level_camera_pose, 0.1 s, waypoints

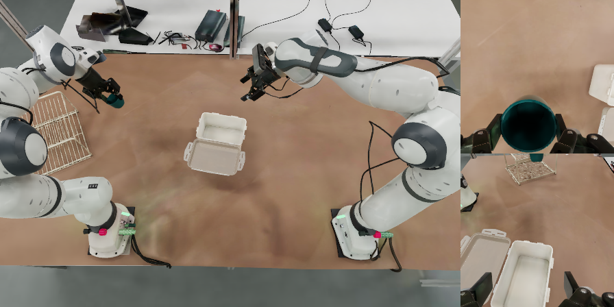R 52 847 695, -71 71 -2, -2 1 100, 87. L -479 906 695, 35 94 0, 94 -35 2, 66. Camera 1182, 1 90 44, 100 -1 0
R513712424429571498498501600087 L380726424535594500594465502066

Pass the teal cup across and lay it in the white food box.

R506712424430571499499500600087 L397726424535593500593465502026
